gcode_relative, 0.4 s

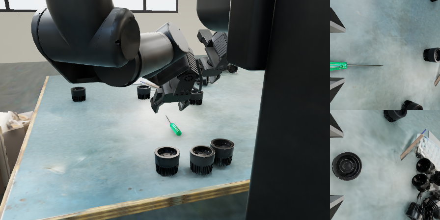R 560 -173 96, 64 7 -77, 10 -99 0, 86. L 355 22 81, 64 -1 -77, -2 -100 0, 71. Camera -419 270 371, 90 -28 -34, -29 -96 1

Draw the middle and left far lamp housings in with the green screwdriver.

T1 G91 G1 X0.0 Y-0.4 Z0.0 A0.0 B0.0 C0.0 S87.7
T2 G91 G1 X-10.7 Y-11.5 Z-5.8 A-0.2 B0.5 C0.5 S70.5
